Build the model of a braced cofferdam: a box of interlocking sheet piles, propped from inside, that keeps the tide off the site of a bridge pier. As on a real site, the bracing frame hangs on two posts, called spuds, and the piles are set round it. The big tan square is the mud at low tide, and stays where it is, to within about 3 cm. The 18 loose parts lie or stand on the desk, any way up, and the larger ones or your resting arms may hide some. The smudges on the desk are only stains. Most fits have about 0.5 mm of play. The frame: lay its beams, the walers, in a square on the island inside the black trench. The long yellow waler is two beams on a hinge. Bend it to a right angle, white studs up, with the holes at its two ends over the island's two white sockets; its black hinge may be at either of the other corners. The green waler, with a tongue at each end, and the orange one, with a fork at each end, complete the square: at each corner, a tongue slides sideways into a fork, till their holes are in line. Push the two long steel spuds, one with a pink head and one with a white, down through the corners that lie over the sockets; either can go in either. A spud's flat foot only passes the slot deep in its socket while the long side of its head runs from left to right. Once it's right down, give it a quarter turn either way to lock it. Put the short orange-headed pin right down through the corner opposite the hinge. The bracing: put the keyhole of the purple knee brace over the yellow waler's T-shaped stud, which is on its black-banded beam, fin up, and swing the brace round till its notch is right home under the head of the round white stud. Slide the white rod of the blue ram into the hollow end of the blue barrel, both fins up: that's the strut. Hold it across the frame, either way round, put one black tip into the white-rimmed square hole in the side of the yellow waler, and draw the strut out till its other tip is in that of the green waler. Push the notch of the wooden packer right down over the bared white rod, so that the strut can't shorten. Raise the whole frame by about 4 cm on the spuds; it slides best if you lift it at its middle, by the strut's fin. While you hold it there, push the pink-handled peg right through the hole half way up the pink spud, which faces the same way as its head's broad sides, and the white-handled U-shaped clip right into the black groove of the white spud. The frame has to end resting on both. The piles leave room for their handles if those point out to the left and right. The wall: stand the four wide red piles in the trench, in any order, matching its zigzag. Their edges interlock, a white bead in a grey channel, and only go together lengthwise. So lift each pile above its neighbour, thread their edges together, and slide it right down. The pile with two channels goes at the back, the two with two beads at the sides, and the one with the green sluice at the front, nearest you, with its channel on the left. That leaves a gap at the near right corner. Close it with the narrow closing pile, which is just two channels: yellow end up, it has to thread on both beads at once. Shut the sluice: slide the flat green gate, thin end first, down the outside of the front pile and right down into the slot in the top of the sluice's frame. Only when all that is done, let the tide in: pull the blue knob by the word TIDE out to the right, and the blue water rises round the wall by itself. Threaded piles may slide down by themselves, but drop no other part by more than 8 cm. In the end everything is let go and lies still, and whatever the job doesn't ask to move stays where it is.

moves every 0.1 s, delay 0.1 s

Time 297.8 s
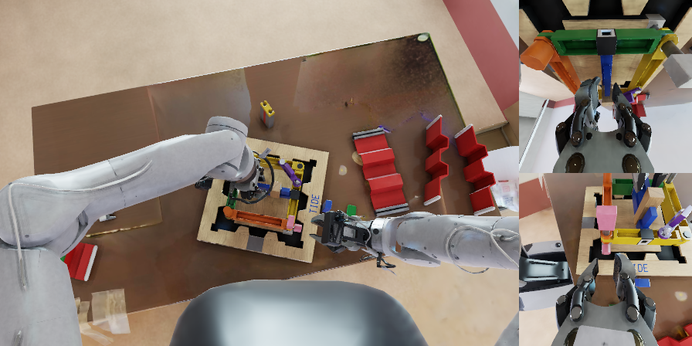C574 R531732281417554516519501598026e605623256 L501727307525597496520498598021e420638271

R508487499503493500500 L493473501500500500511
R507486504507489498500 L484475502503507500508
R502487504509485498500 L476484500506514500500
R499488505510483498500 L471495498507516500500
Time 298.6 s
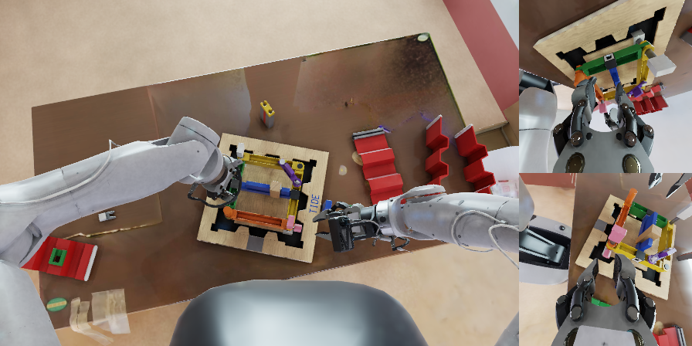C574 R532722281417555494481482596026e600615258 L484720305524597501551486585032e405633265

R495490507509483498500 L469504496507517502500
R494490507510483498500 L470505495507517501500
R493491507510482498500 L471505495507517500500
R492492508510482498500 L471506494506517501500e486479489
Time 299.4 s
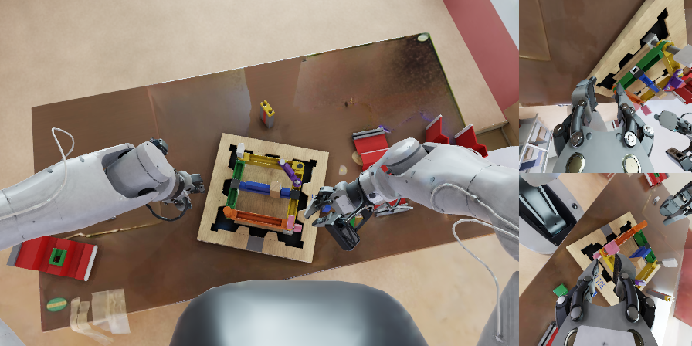C574 R528716285429563470437461567026e587610263 L461723301524596510586474544032e391622254

R489498509510482498500 L470504495507517501500
R489499509510482498500e483501506 L471504495506517500500e488489485
R489500507509482498500e483502505 L471504496507517501500e489490485
R488499508509483499500 L470504496507517501500
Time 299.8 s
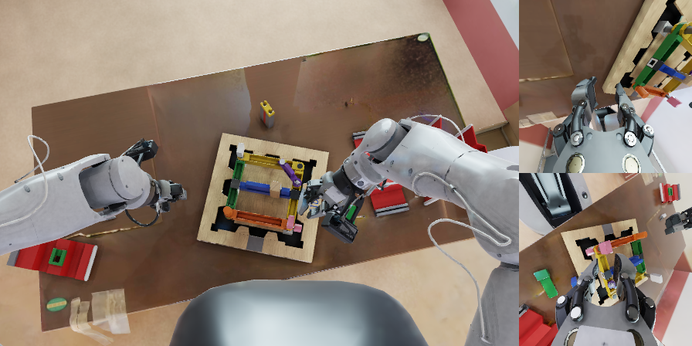C574 R524714288439570462421455543026e580609265 L450725299527595514594471518032e386618247

R488500508510482498500 L471504495507517501500
R488501508510482498500 L470505496507517501500
R488501508509482498500 L471505495507517500500
R488501508509482498500 L469505496507516501500
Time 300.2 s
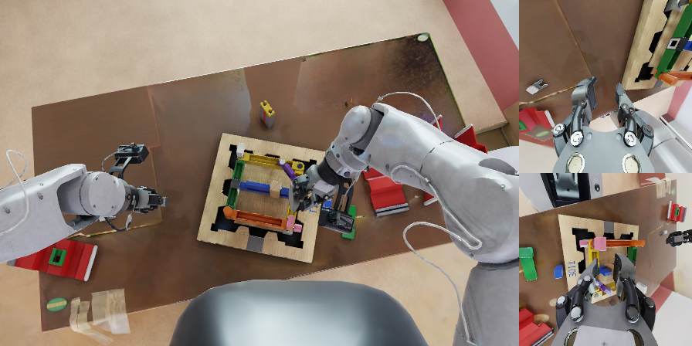C574 R521714291450576458414453519026e573609266 L440727297529594516596472493032e381617241

R488501508509482498500 L469504497507516501500
R488501507509482499500 L470504497507516501500
R488502507509482499500 L469505497507516501500
R488501507509482498500 L469505497507516501500
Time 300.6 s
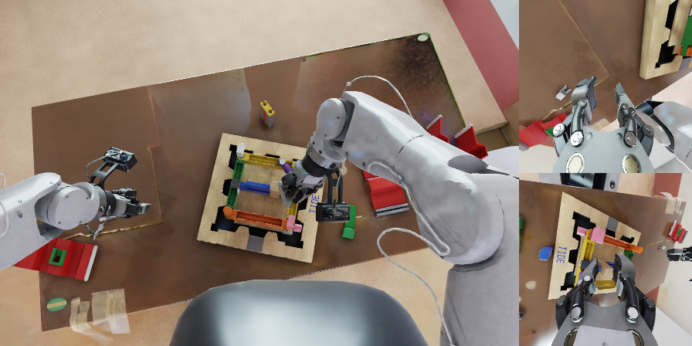C574 R517714294464583458412455487026e563609267 L427729295533593518589475462032e377618232

R487501507509482498500 L469504498507516501500
R487501508509482498500 L469504497507517501500
R488500509510482498500 L469504497507516501500
R488500509510482499500 L469505497507516501500
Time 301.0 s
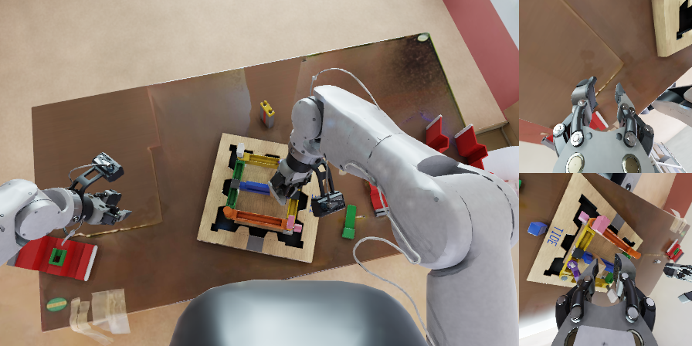C574 R513714297475588460417459463026e556609267 L417730293537591518578480441032e374619227

R487499509510482499500 L470505498507516500500
R487499509510482498500 L469505497507516501500
R487499508510482498500e491499498 L468506495507516501500
R487499508509482499500e494500499 L469506495507517501500
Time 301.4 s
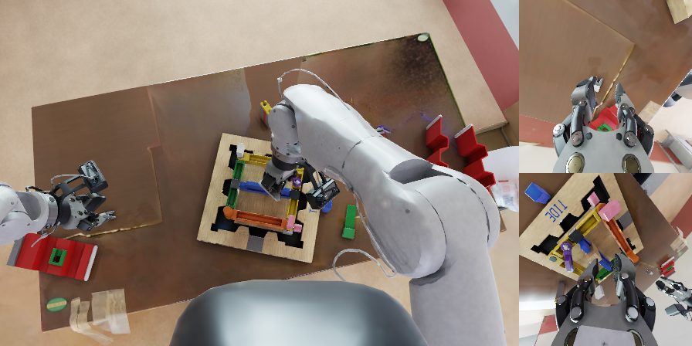C574 R509715301488594469431470434026e548608265 L405732292541589519558490419032e373621223

R485498508508483500500 L469507495507517501500
R488500508509483499500 L471509496506516501500
R487499508510482499500 L472510497506515501500
R489498507509482498500e496497498 L486515499503509501500
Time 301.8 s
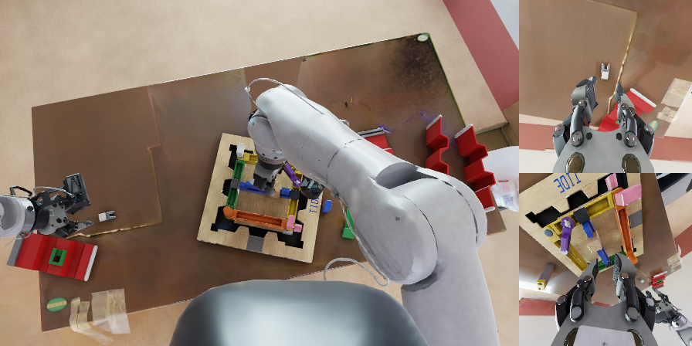C574 R505714304496598480449480416026e545607264 L393735290545587517537499407032e373623224

R489498506508483498500e500499500 L497519501500503501500e509500524
R489499502504490501500 L503513501e508499519
R492502501505490500500 L499506499
R492503504508485499500 L498502499
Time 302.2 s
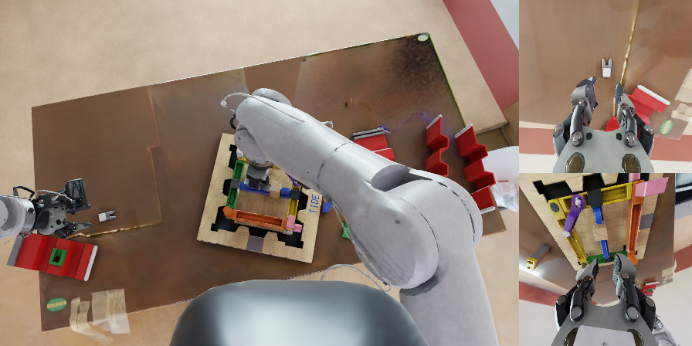C574 R502713307501600490467491406026e543606263 L392740290546588516531501405032e376623231

R493506501505489499500e504505503
R497508499501496499500e511511507
R497510497
R498509499
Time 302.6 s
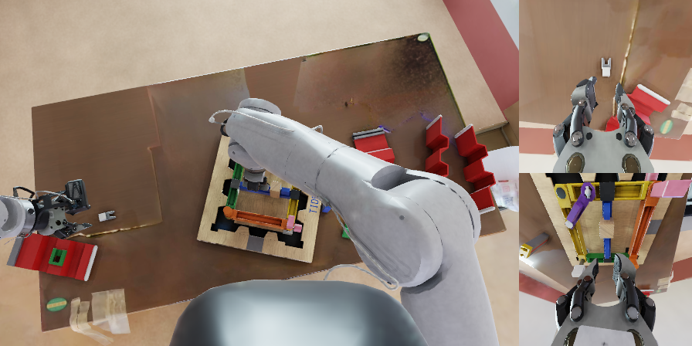C574 R500715308503600497479497402026e544607264 L392740290546588516531501405032e376623231

R499508499500499501500
R499509499e509510505
R499507498e511511506
R498504497
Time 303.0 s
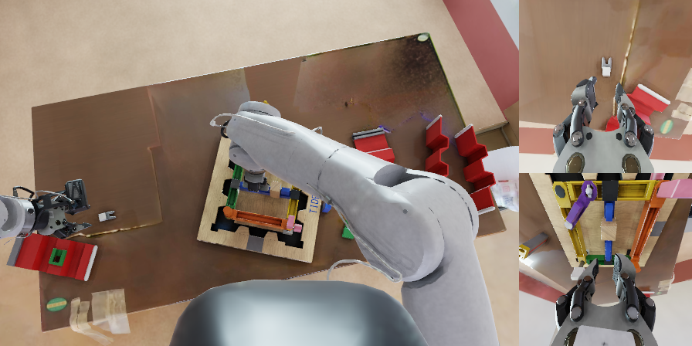C574 R500718308503600497480498402026e545610265 L391740290545588516531501405032e376623231

R498501499
hold
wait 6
L504507501
L507514502500501499500
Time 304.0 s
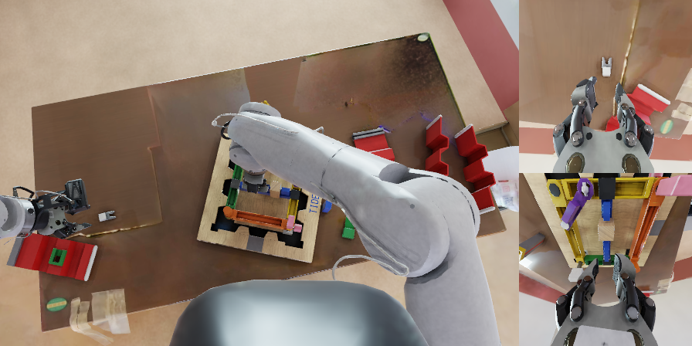C574 R500719308502600496480497402026e547611266 L392740290545588516532501405032e376623232

L506511501
L504510501
L505510502
L506510501
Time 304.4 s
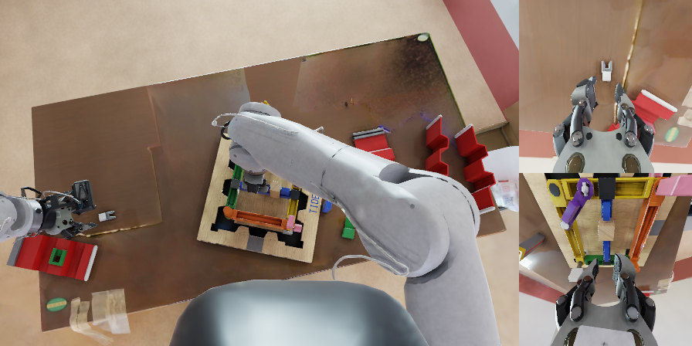C574 R500719308502600496480497402026e547611266 L394745291546587516531501405032e378625236

L505508501
L503504502
L503504502
L504505502
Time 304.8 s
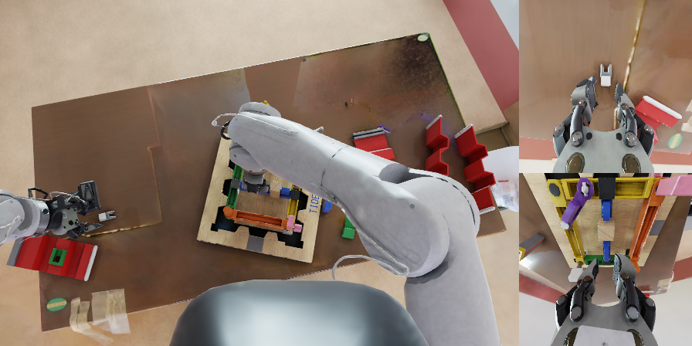C574 R500719308502600496480497402026e547611266 L395748291546587515531501405032e379627238

L505506501
L504506502
L502503502
hold
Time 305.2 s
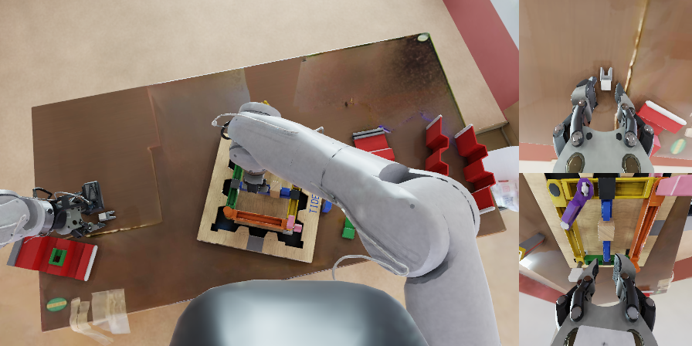C574 R500719308502600496480497402026e547611266 L396750291546587515531501405032e380628240

hold
hold
L501500501501501500468
L500500500500501500468
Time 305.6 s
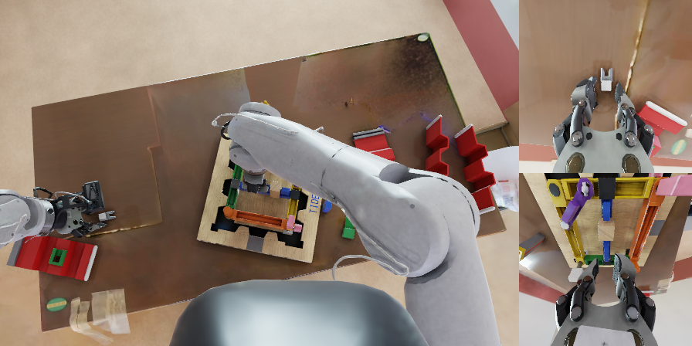C574 R500719308502600496480497402026e547611266 L397750292546587516530501405026e380628240

L500500499500501500480
L500500499500500500485
L500500499500500500485
L500500499500500500485
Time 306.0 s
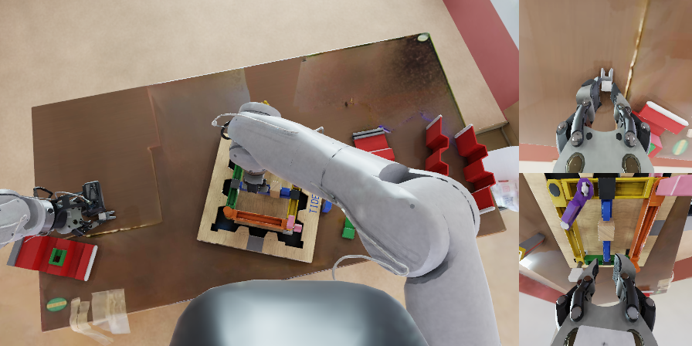C574 R500719308502600496480497402026e547611266 L396750292546587516530501405016e380628240

R504500501501506499500 L501486500
R508500501502512499500 L501472500
R511499501502514499500 L513471507501502498490
R512497503502514500500 L525477512501503497490
R511497503501513500500e515499502 L529482512500504497490
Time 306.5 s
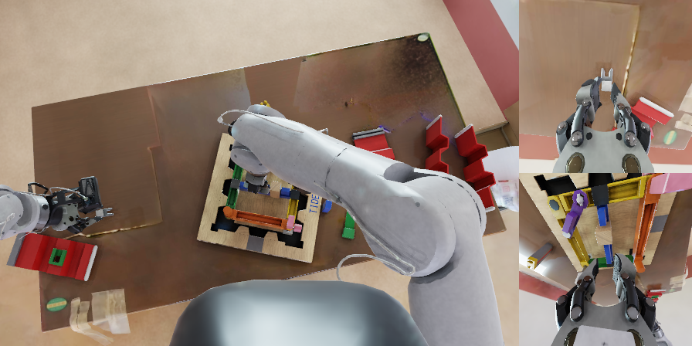C574 R502719308503600498464499407026e549610266 L399742293547587515529501404016e378624236

R510498502501513500500e515501503 L532486514501505497490
R509500501501513500500 L534492515501505497490
R509500499501513500500 L536495515500505496490
R506499500501508500500 L523498509500504497490
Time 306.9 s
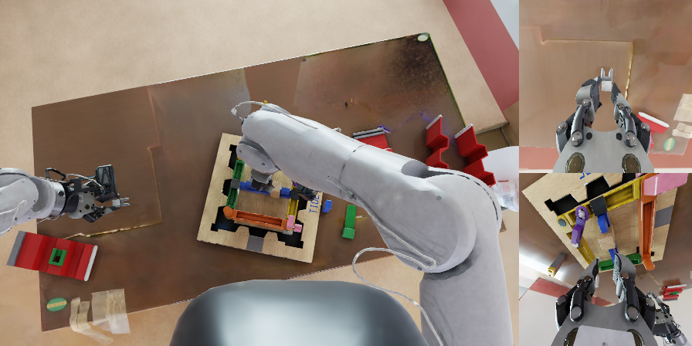C574 R505718309503600499447501415026e553610267 L412737299552584513523500403016e380622240

R506498502501508500500 L522498509500504498490
R508498503501511500500 L527497511500504498490
R510498503502512501500 L536495515500505497490
R507498502502508501500 L522497509500503498490e513498516
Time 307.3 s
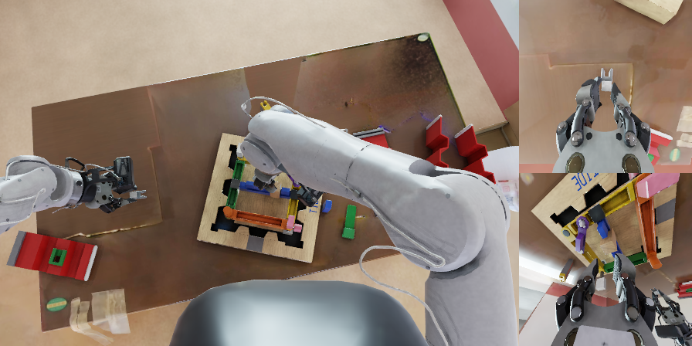C574 R508718309503600500436502423026e555609267 L422736304556582510518500402016e385623247

R507498501501508500500 L522498509500503498490e514499516
R507498502501511500500 L526498511500504498490
R509498503502513500500 L535496514500506497490
R506498502501508500500 L523497509500504498490
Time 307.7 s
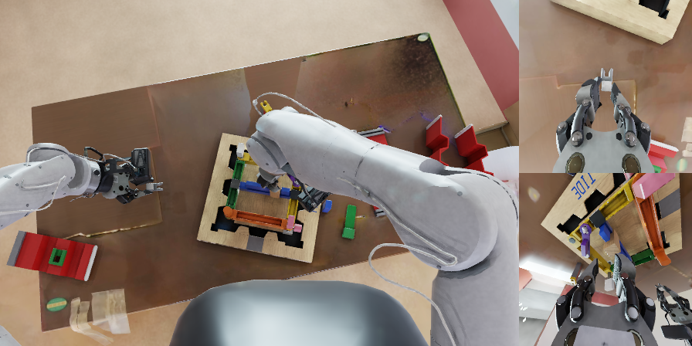C574 R511718310503600502425503434026e558609267 L433735309559580507513500401016e390623253

R506498502501508500500 L522497510500503498490
R508498502501511501500 L527497512500504497490
R510498502502513501500 L536495515500505496490
R507498502501508500500 L523498509500503498490
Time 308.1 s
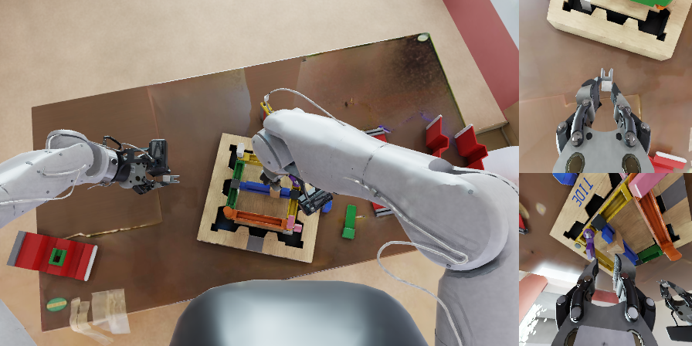C574 R513718310502600503417503445026e560608267 L443733314562578504507500400016e396625259

R506498502501508500500 L522498509500503498490
R507498502502511501500 L527497512500504497490
R509498502502512501500 L536495515500505496490e528505517
R507498501501508500500 L523498509500503498490e521501512
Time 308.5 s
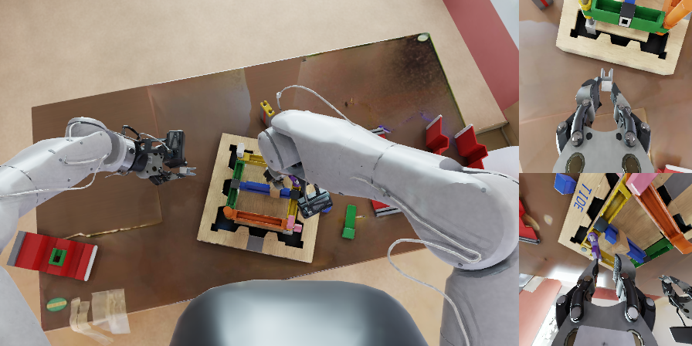C574 R516718311502600504410504457026e563608267 L454732319566575501502500400016e403627264

R506497502501508500500 L520499508500504499490
R507498502501511501500 L525498512500504498490
R509498503502513501500 L535496515501505497490
R507498502501508501500 L523498509500503498490
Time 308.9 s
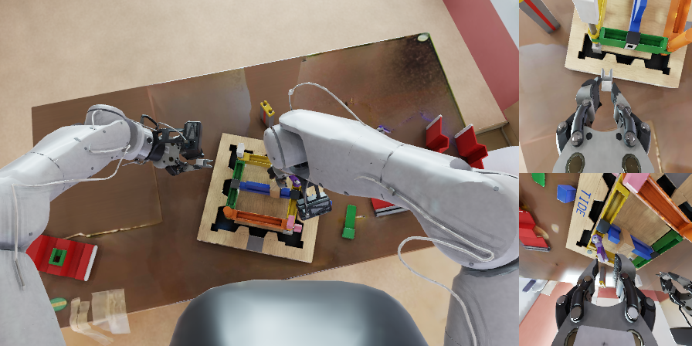C574 R518717311503600505404504471026e566608267 L464731324568573498497500400016e411630268

R507499501501509501500 L521503509500503498490
R509499502501513501500 L526506512500504498490
R509499501501512501500 L530507511500505498490e535521508
R510499501501515501500 L517514506e527520504
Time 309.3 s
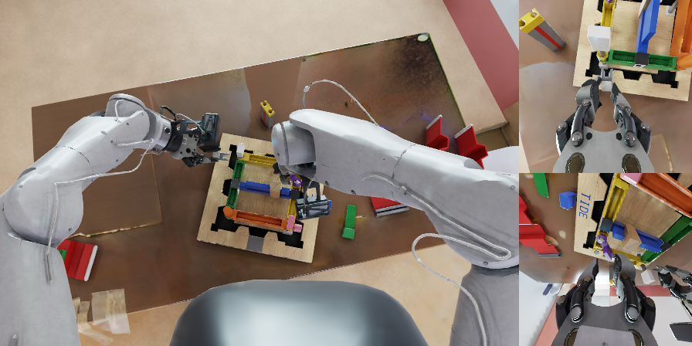C574 R521717312502600506401503486026e569608266 L475731328571570494492501400016e420636271

R512499501502518501500 L503522502
R514500501502519502500e510497497 L497517498
R514500500502520502500e508494497 L498507498
R517498503502520500500
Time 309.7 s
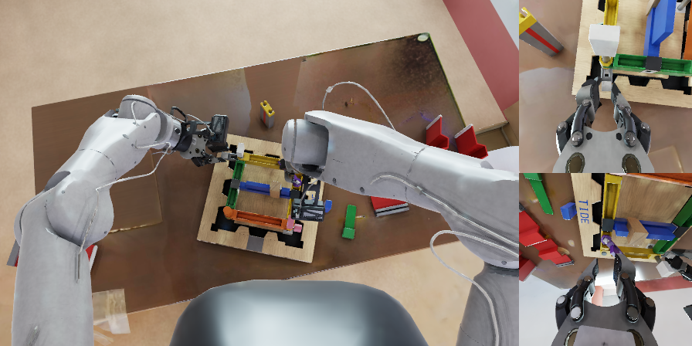C574 R525717312502600508401501512026e574609266 L478737329571570493490501400016e427643272

R515497503502519501500
R514498503502519502500
R513500500502519503500e505492496
R513500501502520503500e499486495
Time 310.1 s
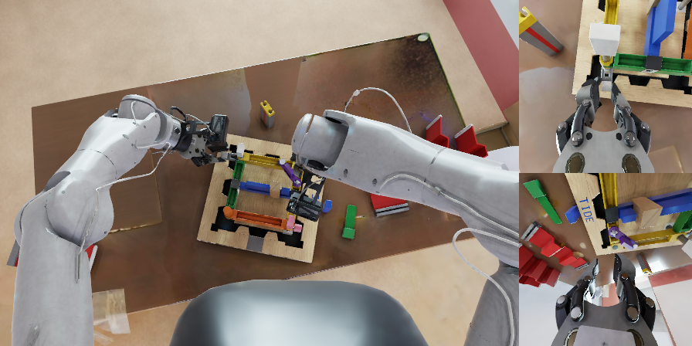C574 R530716314503599510407499536026e579609265 L477737330571570494490501400016e427643272

R518497504502519500500 Le505496502
R516496504502519501500 Le506496502
R516498502502519502500e500488495
R515498502502519502500e497485495
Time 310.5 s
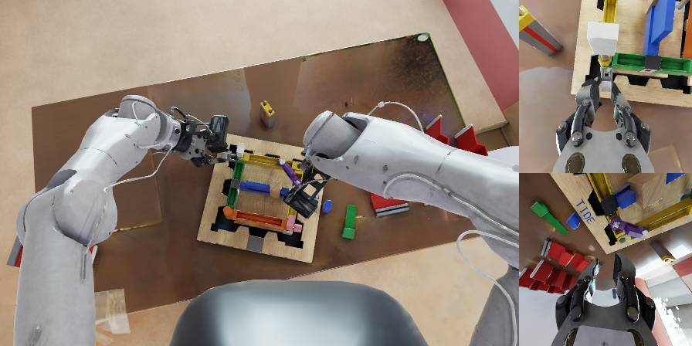C574 R535716314502599512421494561026e580606264 L477737329571570493490500401016e429642272

R518497504503519500500 L501499501
R515497503503519501500 L501499501
R515497502502519502500
R516497502502519503500
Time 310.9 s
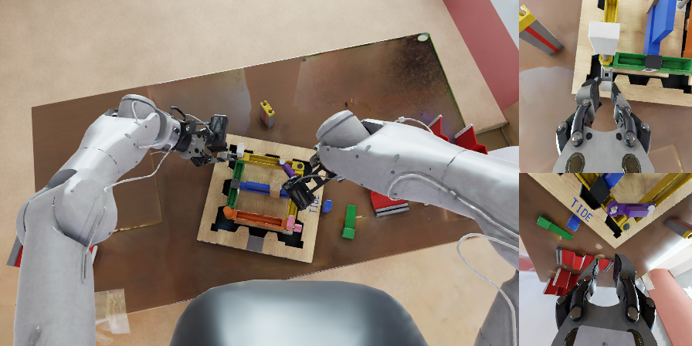C574 R540715315502599514445489583026e581602262 L477737329571570493490501401016e429642273

R516498503502519503500
R516498502502520502500e505495496
R515498502502520502500e505495496
R516497502502519503500
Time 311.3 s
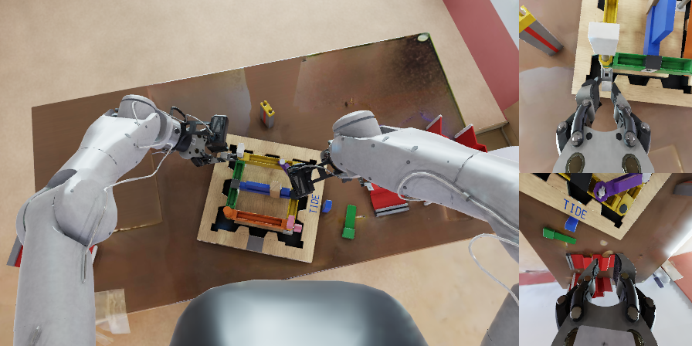C574 R545715316502599517471485595026e584601261 L477737329571570493490501401016e429642273

R516498502502519503500 Le506497501
R516498502502519503500 Le506497502
R515498501502519503500
R515497501502519504500
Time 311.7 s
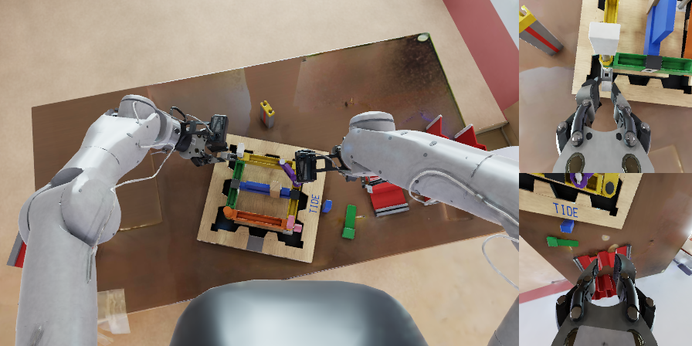C574 R551714318502598519499481598026e587601259 L477737329571570493490501400016e430641273

R515498501501519504500
R515498502501520504500
R515498502502520504500
R515498502502519504500
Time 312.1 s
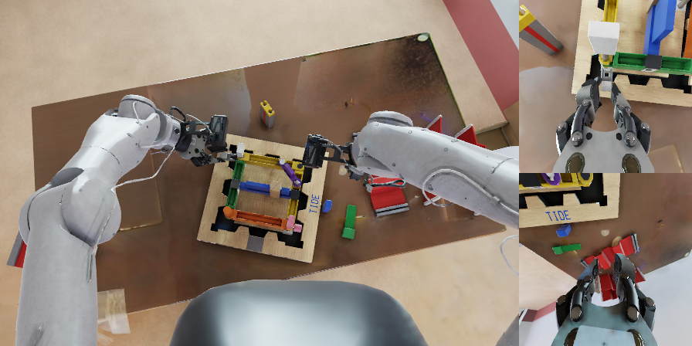C574 R556714318501598521528480594026e591601258 L477737329571570493490501400016e430641273

R515498501501519504500
R515498501502519504500
R514498502502519504500
R513498501501519505500
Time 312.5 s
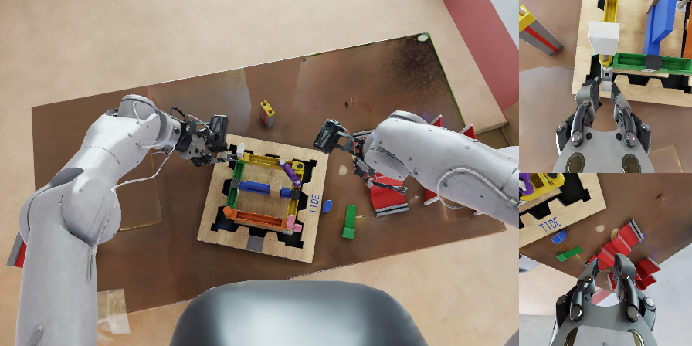C574 R561714320502597523554480582026e596602256 L477737329571570493490501401016e431641273

R513498501502519505500
R515498502502519505500 Le506498501
R513499500501519505500 Le506498501
R513498501502519506500 L499501500
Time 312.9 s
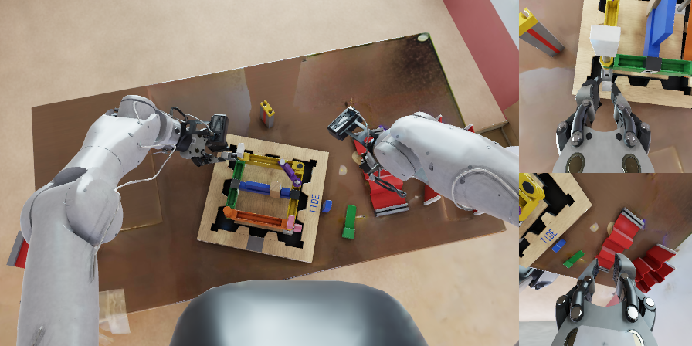C574 R566713321502597525575482563026e601603253 L478736329571570494490501400016e431641273

R514499501502519506500 L499501500
R514500501501519506500
R512500501501519506500
R513499502502519506500
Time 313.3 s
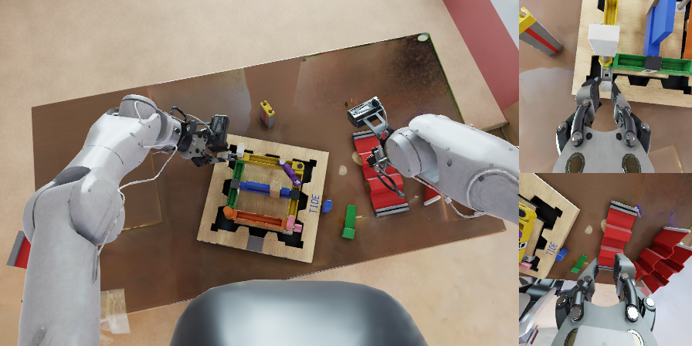C574 R571712321501596526591488540026e606605251 L478737329571570493490501401016e432641273

R513499501502519506500
R513499501502519506500
R512499501501518506500
R508500500501511504500
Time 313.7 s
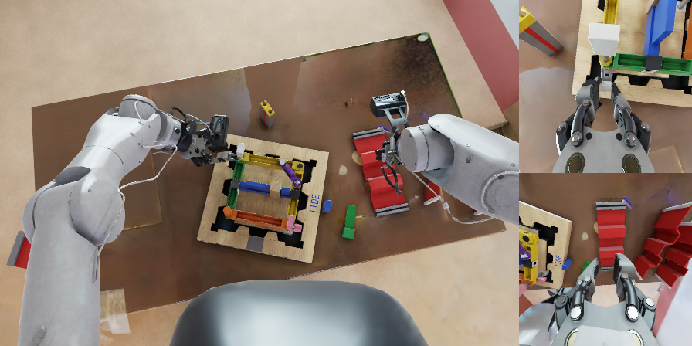C574 R576712323501596529599495513026e610608248 L477737329571570493490501401016e432641273

R507500501501509503500
R507500500501511504500
R508500500501512504500
R506500500501507503500 Le505498501
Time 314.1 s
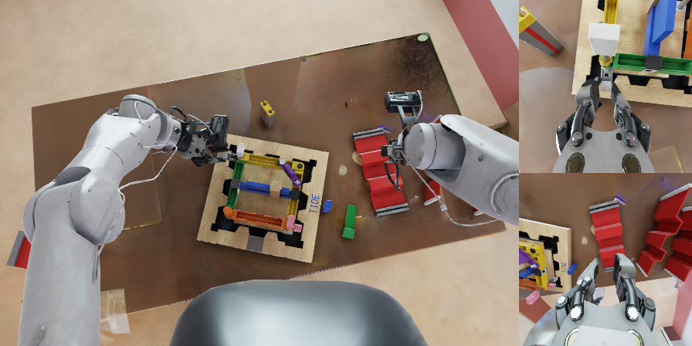C574 R579711323501595530600500498026e613610246 L477737329571570493490501401016e432641273

R505500501501507503500 Le506498501
R506500501501510503500
R505500500500507502500 L501499501
R504500500500504502500 L502498502
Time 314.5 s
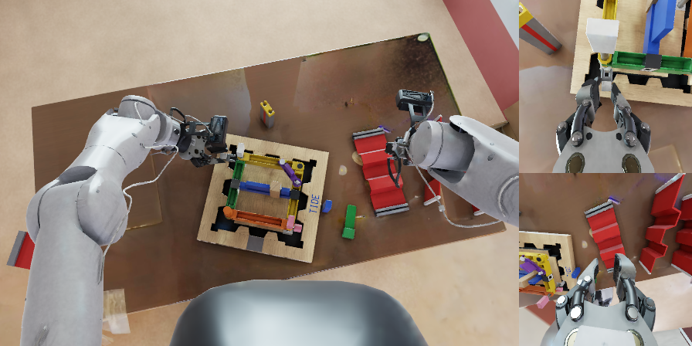C574 R581711324501595531599504486026e615612245 L477737329571570493490500400016e433641273

R504500500500504502500 L502498501
R503500500500503501500 L502499501
hold
hold
